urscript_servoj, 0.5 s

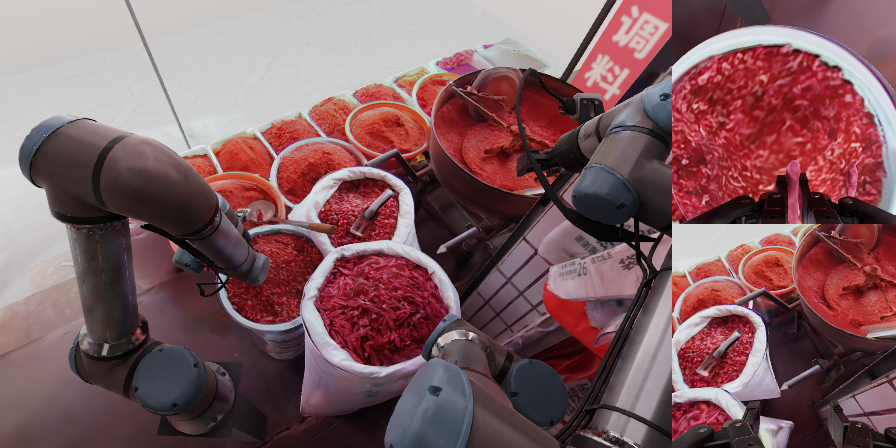R joints 54 -123 114 -100 -72 145, 396 -361 720, 43 6 -90, 6 -100 -4, 58. L joints 72 -62 140 -175 -98 16, 418 300 248, 7 -18 -98, 57 81 -11, 11. Camera -133 48 1297, 55 0 -84, 3 -100 3
servoj([0.9444, -2.1495, 1.9843, -1.7516, -1.2598, 2.5293]) # right
rq_move(85) # right
servoj([1.2511, -1.0835, 2.4498, -3.0541, -1.7156, 0.2868]) # left
rq_move(223) # left

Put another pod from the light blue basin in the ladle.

rq_move(86) # right
servoj([1.2930, -1.0095, 2.2749, -2.9279, -1.6914, 0.1853]) # left
rq_move(225) # left
